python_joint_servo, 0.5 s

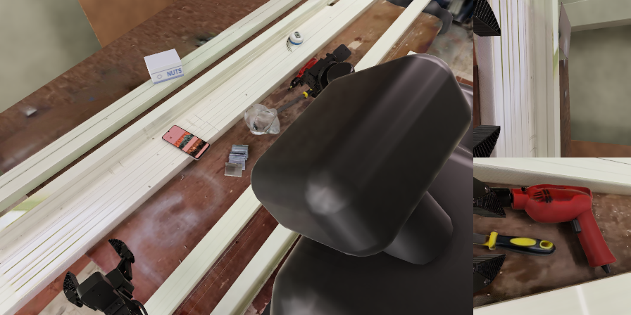R joints 2 -36 -22 -73 -101 7 -56, 358 -702 48, 26 -46 -85, -93 12 -35, 47. L joints 19 12 -2 -106 9 8 -3, 480 227 123, 95 -15 -27, -15 -99 1, 105. Camera 67 158 882, 33 -43 -84, -80 -60 0
right.servo_j([0.040, -0.627, -0.382, -1.270, -1.771, 0.121, -0.970])
right.gripper.move(0.047)
left.servo_j([0.324, 0.207, -0.033, -1.854, 0.160, 0.139, -0.057])
left.gripper.move(0.105)

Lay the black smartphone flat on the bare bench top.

right.servo_j([0.048, -0.711, -0.374, -1.535, -1.818, 0.295, -1.165])
right.gripper.move(0.050)
